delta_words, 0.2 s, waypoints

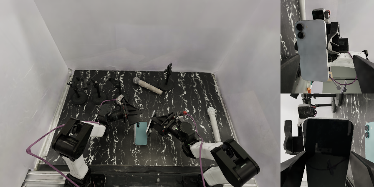R 94 805 367, -69 17 71, 13 99 -11, 71. L 11 772 388, 95 1 30, 0 -100 2, 90. Camera 943, 2 82 57, 100 -2 0

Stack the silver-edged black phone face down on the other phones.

R left 3 up 35 tipaway 5 ccw 1 tipleft 7 close 41 L right 14 up 7 near 6 tipaway 1 cw 4 open 1
